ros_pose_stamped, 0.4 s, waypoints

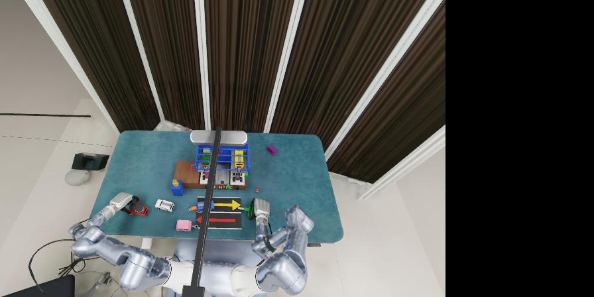R 351 -170 34, 11 63 -77, 99 -17 0, 79, tips -27 81 124, -38 147 135, -34 77 77, -48 82 64, -65 80 58. L 332 464 34, -13 -48 -87, 97 -24 -1, 41, tips -5 95 121, 12 127 148, 13 82 72, 32 78 72, 49 80 66. Camera -93 -35 1273, 56 3 -82, 5 -100 0
right_pose: {position: {x: 0.3513, y: -0.1703, z: 0.0344}, orientation: {x: -0.719, y: -0.606, z: -0.261, w: 0.219}}
right_gripper: {position: 0.0787}
right_thumb: {thumb_x: -0.0273, thumb_y: 0.0812, thumb_z: 0.1237}
right_index: {index_x: -0.0384, index_y: 0.1470, index_z: 0.1348}
right_middle: {middle_x: -0.0343, middle_y: 0.0775, middle_z: 0.0770}
right_ring: {ring_x: -0.0476, ring_y: 0.0816, ring_z: 0.0645}
right_little: {little_x: -0.0652, little_y: 0.0803, little_z: 0.0581}
left_pose: {position: {x: 0.3322, y: 0.4636, z: 0.0335}, orientation: {x: 0.759, y: 0.597, z: -0.206, w: 0.157}}
left_gripper: {position: 0.0414}
left_thumb: {thumb_x: -0.0046, thumb_y: 0.0951, thumb_z: 0.1209}
left_index: {index_x: 0.0118, index_y: 0.1267, index_z: 0.1477}
left_middle: {middle_x: 0.0131, middle_y: 0.0817, middle_z: 0.0715}
left_ring: {ring_x: 0.0324, ring_y: 0.0785, ring_z: 0.0722}
left_little: {little_x: 0.0493, little_y: 0.0801, little_z: 0.0656}

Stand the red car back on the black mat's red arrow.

right_pose: {position: {x: 0.3512, y: -0.1701, z: 0.0342}, orientation: {x: -0.719, y: -0.606, z: -0.261, w: 0.219}}
right_gripper: {position: 0.0665}
right_thumb: {thumb_x: -0.0274, thumb_y: 0.0808, thumb_z: 0.1239}
right_index: {index_x: -0.0384, index_y: 0.1465, index_z: 0.1348}
left_pose: {position: {x: 0.3338, y: 0.4618, z: 0.0611}, orientation: {x: 0.761, y: 0.595, z: -0.205, w: 0.158}}
left_gripper: {position: 0.0269}
